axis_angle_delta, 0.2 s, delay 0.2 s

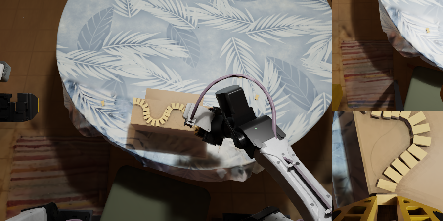R 278 -122 167, 30 47 -83, 94 -30 17, 17. L 276 358 308, 45 1 -90, 0 -100 -2, 94. Camera 30 -31 910, 37 1 -93, 2 -100 0

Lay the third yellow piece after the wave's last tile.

right position: -0.3 -0.1 1.1; rotation: 0.28 -0.96 0.00 2.3; gripper: 1.4
left position: 0.0 0.0 0.0
